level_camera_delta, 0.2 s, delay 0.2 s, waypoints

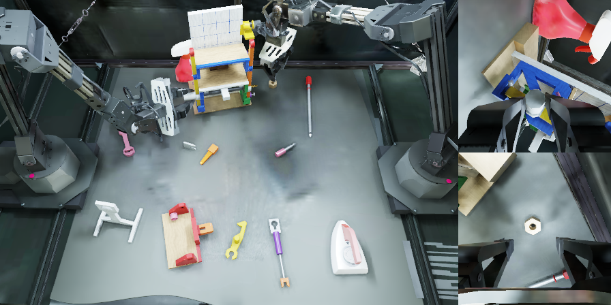R 138 751 767, 0 100 -1, 54 1 84, 50. L -114 726 651, 56 35 75, -11 -87 49, 19. Camera 810, -1 84 54, 100 1 0

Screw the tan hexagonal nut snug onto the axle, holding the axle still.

R497499500501499500501 L501500501501500499481
